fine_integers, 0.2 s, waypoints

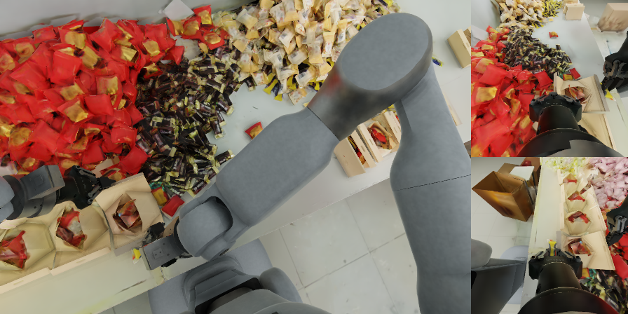R 217 141 62, -2 47 -88, 100 3 0, 18. L 401 159 63, 2 -53 -85, -100 -4 0, 0. Camera 265 38 801, 11 -25 -96, -37 -91 19
21733,14076,6246,-19108,-19756,-4757,1774,40057,15943,6302,19457,-18767,5549,0

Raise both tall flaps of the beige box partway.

23469,14142,6861,-19150,-19767,-4808,1300,38400,15861,6901,19448,-18759,5523,0
